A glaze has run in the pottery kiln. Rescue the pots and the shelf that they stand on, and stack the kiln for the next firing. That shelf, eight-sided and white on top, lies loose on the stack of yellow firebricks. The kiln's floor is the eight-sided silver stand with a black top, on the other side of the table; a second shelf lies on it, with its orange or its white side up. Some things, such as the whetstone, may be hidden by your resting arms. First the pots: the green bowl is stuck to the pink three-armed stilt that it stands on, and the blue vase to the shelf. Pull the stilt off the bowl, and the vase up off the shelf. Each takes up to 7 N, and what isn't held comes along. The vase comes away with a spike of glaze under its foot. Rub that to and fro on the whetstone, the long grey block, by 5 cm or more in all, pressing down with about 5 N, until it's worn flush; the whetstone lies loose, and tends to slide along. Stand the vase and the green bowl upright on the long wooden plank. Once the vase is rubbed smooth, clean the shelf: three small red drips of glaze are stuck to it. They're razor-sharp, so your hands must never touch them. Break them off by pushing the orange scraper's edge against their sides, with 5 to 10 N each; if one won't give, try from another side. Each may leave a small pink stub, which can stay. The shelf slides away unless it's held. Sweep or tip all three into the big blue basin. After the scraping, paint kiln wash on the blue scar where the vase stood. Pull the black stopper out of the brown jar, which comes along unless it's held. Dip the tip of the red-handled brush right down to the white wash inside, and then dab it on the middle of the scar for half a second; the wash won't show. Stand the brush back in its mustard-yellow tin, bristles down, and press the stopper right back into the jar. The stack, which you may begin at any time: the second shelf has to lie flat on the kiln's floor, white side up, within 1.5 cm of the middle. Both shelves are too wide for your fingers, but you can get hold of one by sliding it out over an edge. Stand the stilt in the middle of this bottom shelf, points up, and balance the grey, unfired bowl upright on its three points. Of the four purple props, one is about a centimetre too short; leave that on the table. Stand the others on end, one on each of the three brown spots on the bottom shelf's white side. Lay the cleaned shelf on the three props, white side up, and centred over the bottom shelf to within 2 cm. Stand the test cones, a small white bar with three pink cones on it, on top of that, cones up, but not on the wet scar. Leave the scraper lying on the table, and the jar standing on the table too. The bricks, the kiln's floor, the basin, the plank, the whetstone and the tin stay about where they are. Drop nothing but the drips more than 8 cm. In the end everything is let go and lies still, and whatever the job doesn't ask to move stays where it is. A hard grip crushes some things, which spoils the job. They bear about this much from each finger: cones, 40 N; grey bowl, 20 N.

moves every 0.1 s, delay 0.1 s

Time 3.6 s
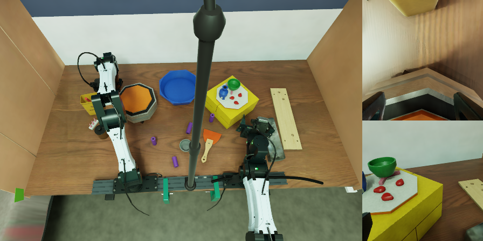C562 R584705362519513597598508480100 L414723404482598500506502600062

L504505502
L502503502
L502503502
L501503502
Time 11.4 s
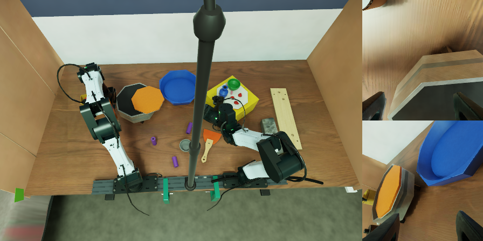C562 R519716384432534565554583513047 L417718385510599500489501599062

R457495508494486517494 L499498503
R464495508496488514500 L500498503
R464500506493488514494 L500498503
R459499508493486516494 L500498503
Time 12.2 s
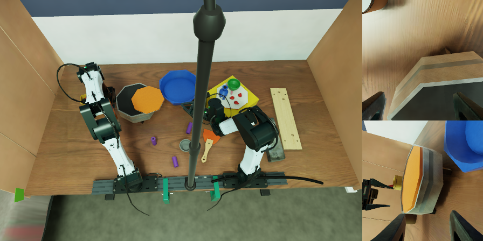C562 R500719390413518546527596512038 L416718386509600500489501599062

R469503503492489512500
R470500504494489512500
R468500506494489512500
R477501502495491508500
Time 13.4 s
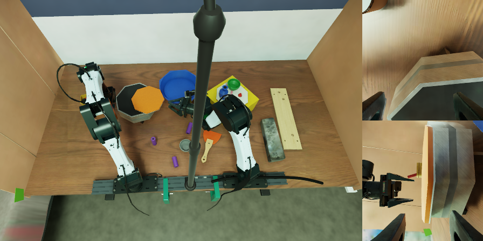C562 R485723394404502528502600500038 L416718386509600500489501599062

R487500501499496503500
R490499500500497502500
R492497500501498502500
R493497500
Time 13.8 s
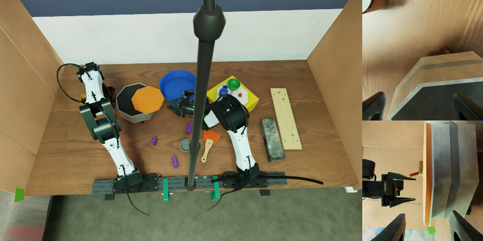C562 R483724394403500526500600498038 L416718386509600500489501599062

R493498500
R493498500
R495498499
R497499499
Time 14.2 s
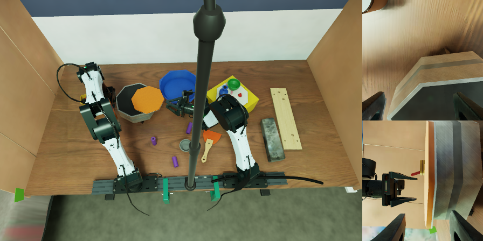C562 R482723394403499525499600499038 L416718386509600500489501599062

hold
hold
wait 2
R496503503
R491507505
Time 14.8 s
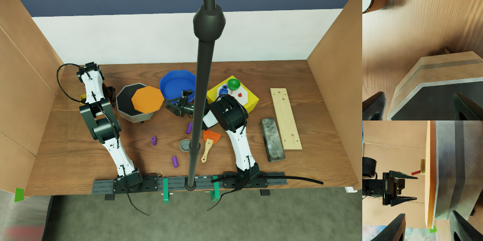C562 R481723394403498525498600500038 L416718386509600501489501599062

R486506506
R485504505
R487501505
R490501507
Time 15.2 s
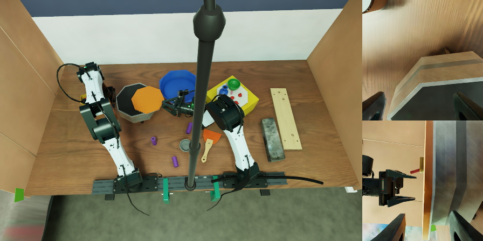C562 R476724395402498521498600501038 L416718386509600501489501599062

R494503507499503499500
R495503507499503499500
R494503507499503499500
R495503507500503500500
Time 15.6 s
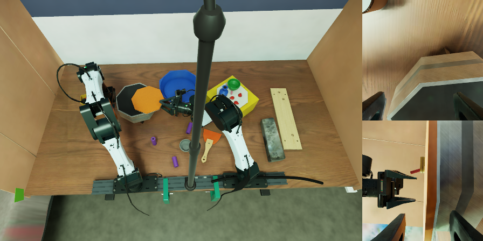C562 R473724395402498521498600501038 L416718386509600501489501599062

R497503506500503499500
R498503506499504499500
R498501506499504499500
R498501506500503500500
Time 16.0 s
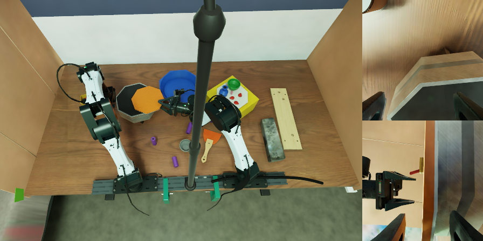C562 R472725396402498522498600501038 L416718386509600501489501599062

R499501506500503500500
R501502506499503499500
R501501505499503499500
R501501505500503499500
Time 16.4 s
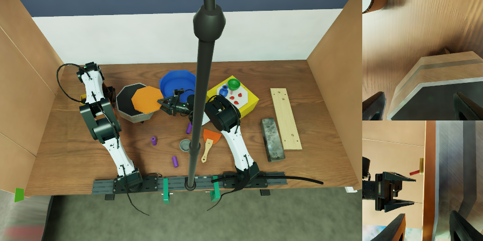C562 R471725396402498522498600500038 L416718386509600501489501599062

R501500505500503500500
R501500504
R501500502
hold
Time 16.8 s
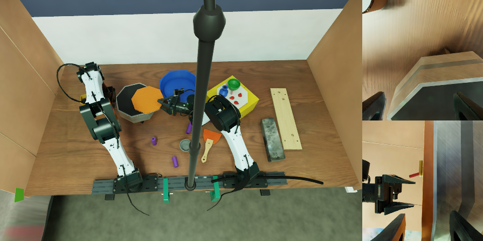C562 R471725397403498524498600500038 L416718386509600501489501599062

hold
hold
hold
hold
R500500499500500500462
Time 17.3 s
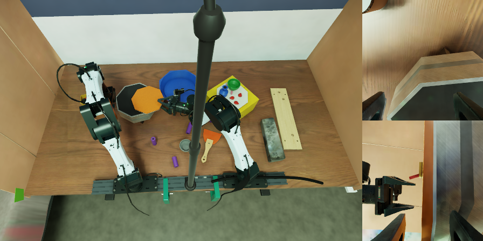C562 R471725397403498524498600500038 L416718386509600501489501599062

R500500499500500500462
R500501499500500500487
R500501499500500500492
R500501499500500500492
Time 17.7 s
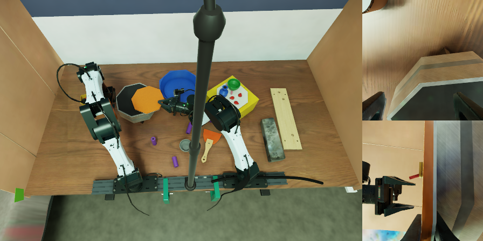C562 R471725397403498525498600500009 L416718386509600501489501599062

R500501499500500500492
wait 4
R501488499
R501476499
R501456499508500497492
R501438499516500496492
R501422498525499496492
R501410499532499497492
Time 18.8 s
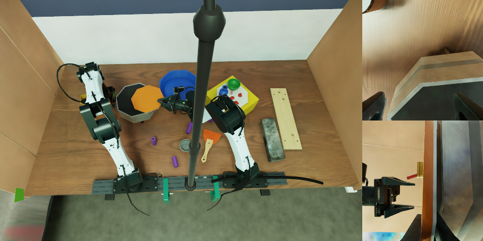C562 R471718397403506524507600503009 L416718386509600501489501599062

R501424499528499500492
R500440501544499497492
R499458502559499492492
R499466502573499488492
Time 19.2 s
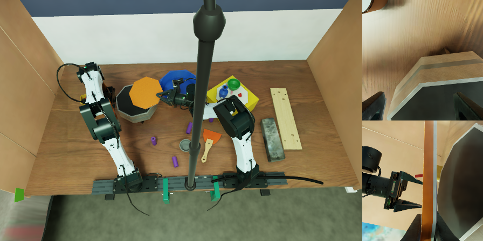C562 R472707397403505524513593534009 L416718386509600501489501599062

R499467501581499486492
R500472501583500484492
R500477501584500482492
R499480501584500482492
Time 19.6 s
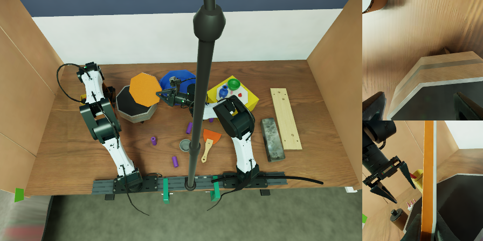C562 R472703397403502525524541588009 L416718386509600501489501599062

R499482501585500482492
R499484501585500482492
R500485502585500481492
R500483503585500481492
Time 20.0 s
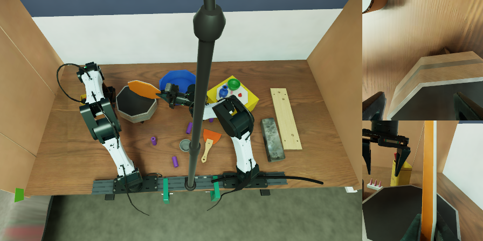C562 R471703396403503525523463590009 L416718386509600501489501599062

R500481504586499482492
R500497505569502483492
R501514505552505484492
R502514506532506489492
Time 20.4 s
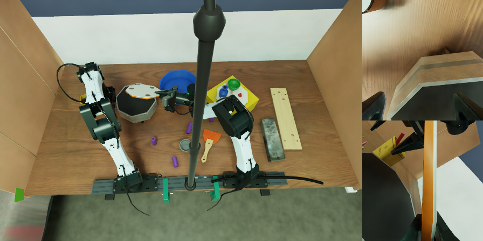C562 R470704396403503526509411544009 L416718386509600501489500599062

R504520507527506492492
R503523505526504493492
R503521503519503494492
R502523502516502494492
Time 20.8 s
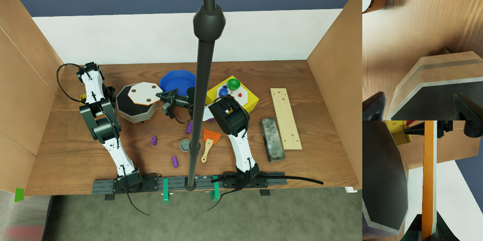C562 R471713397405504531502402521009 L416718386509600501489500599062

R501516502517501496492
R501514502517500497492
R501513502513500497492
R501508502509500498492
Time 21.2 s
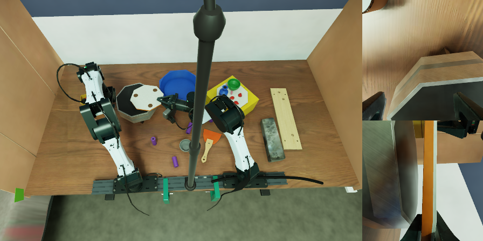C562 R471721397405504532498400507009 L416718386509600501489500599062

R500503502506500500492
R500501502504500501492
R500502502
R500502502
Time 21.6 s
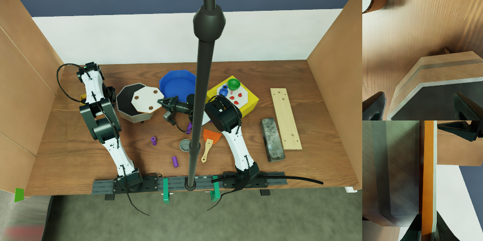C562 R471724397405503532497400502009 L416718386509600501489500599062

R500503503
R500505503
R500504503
R500504503
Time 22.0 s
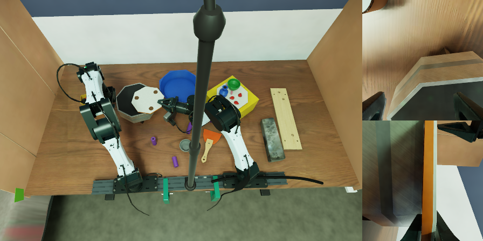C562 R472724397405502532498400500009 L416717386509600501489500599062

R500503503
R500503503
R500503503
R500503503
R500503503
R500503502
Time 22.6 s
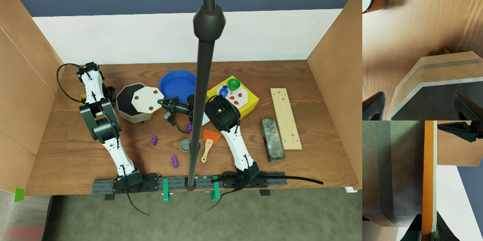C562 R471724397405502532498400500009 L416717386509600501489500599062

R501503502
R501503501
R501502501
R501502500
R500502500
R500502500
R500502500
R501502500
R501502500
R500502499
R500502499500500500532
R500502499500500500532
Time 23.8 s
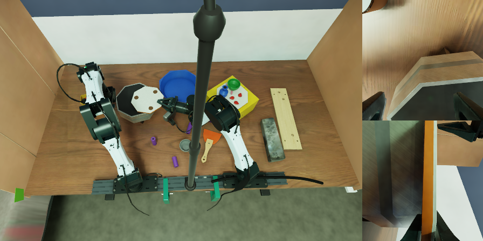C562 R471725397405502532498400501018 L416717386509600501489500599062

R501500500500500500521
R500493500
R500491500
R500491500
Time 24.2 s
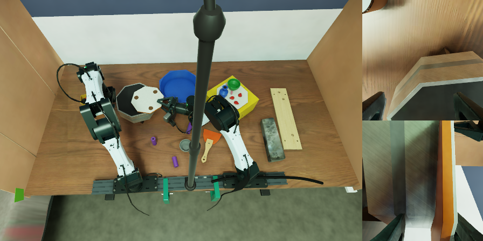C562 R471727397405504531497400503039 L416717386509600501489500599062

R500491500
R500491500
R500492499
R500492500
R500492500
R500493500
R500493499
R500495499
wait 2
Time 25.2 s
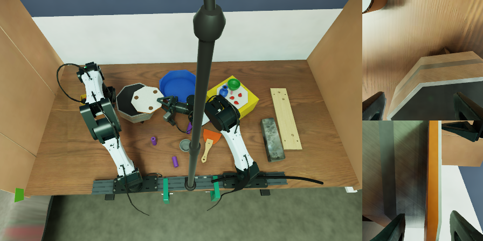C562 R471725397405502532498400501039 L416717386509600501489500599062

R500502499
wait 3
R507499500 L513494504501502499500
R513497499500501500500 L526487507501504499500
R517495498 L535480510503505499500
R515494501 L532480510503504499500
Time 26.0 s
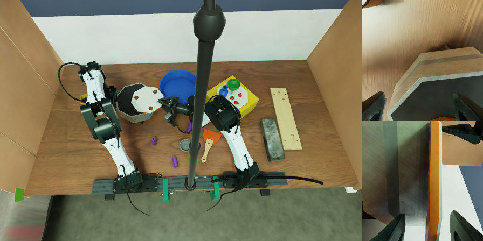C562 R474725396405503532498400502039 L421716387510600500492500600062

R519495498 L533480508503503498500
R522497494 L537483507502503497500
R524498492 L541484506501503497500
R522491495500501500500 L545486507501504497500
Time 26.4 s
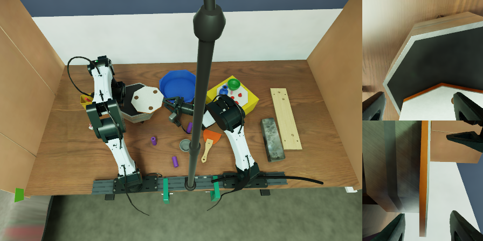C562 R481723395406502534498400501039 L432711390511599501498499600062

R520485497500503500500 L545488507500503496500
R517480499500503500500 L543490506500503496500
R520476502500505500500 L543495506499503496500
R524476503499506500500 L544500506497503496500
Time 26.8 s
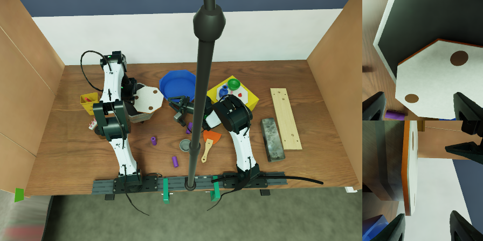C562 R487717394407502536498400501039 L446707392514599502503498600062

R525475503499507500500 L544504506496503496500
R526475506499508499500 L545510507496503496500
R526476509499508499500 L545515506495503496500
R526476511500509500500 L544515506495503497500
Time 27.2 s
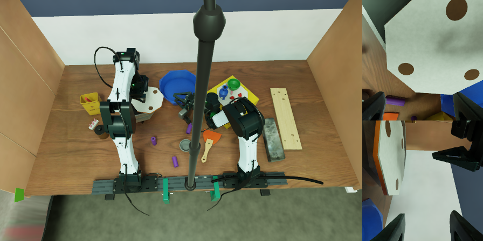C562 R495706394409502542498400501039 L460707394517599501509498600062

R527477512500507500500 L544516506496503497500
R527478512499504499500 L544519506496503496500
R526478511 L542522507497503496500
R516484506 L540527506496503497500
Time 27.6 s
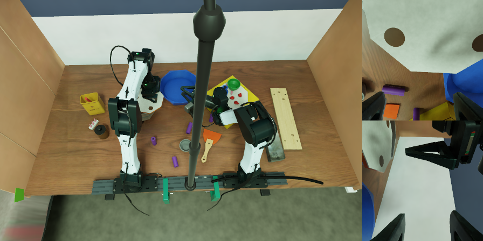C562 R504699398413503549498400502039 L473710395520598499514498599062

R505490503 L535530503495502497500
R499497502 L531531500494502498500
R499499503 L525530498493502499500
R499499504 L517526496493501499500
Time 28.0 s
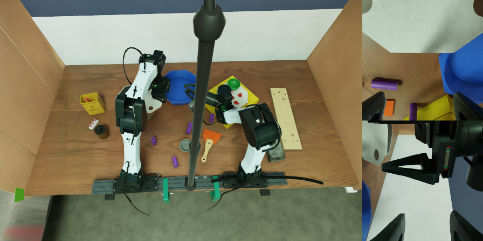C562 R506696397412502548498400502039 L483714397522598499518497598062

R499499504 L509527496494500500500
R500498505 L502527495495499501500
R500499504 L499529492493500502500
R500502503 L498526491493500503500
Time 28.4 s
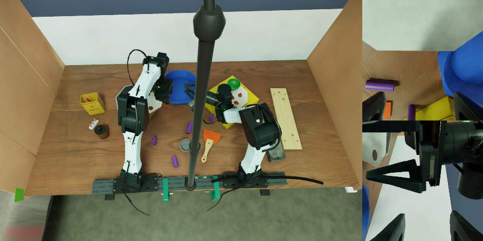C562 R506695398412502548498400501039 L485719398523597498517498598062

R499503502 L499522493495500502500
R500504501 L496521494495499503500
R500504501 L494518495496499504500
R500505501 L492515497497499504500
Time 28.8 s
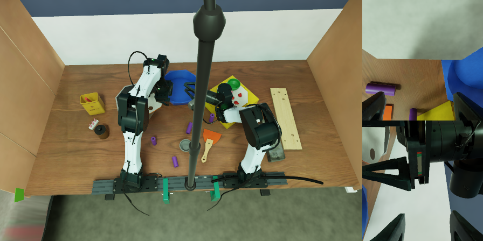C562 R506695398412502547498400500039 L485720398523597498517498598062

R500505501 L491515497498499505500
R500503501 L492515496497499505500
L493513495497499504500
L494511495497500503500
